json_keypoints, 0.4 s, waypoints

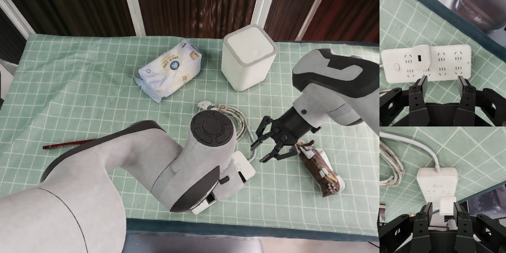R 441 -212 110, -41 61 -68, -83 -56 0, 34. L 359 -58 133, 0 -1 -100, -50 86 0, 48. Camera 182 -33 863, 41 3 -91, 2 -100 -2
{"right": {"points": [489.9, -285.9, 190.5, 463.1, -197.3, 109.5, 418.1, -227.4, 109.6]}, "left": {"points": [359.6, -57.5, 253.0, 341.9, -28.8, 132.9, 376.0, -87.5, 133.1]}}

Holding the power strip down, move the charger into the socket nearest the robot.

{"right": {"points": [491.6, -276.3, 188.4, 465.4, -187.6, 107.3, 420.1, -217.6, 107.4]}, "left": {"points": [359.9, -93.9, 251.8, 341.5, -64.9, 131.9, 378.2, -122.1, 131.7]}}
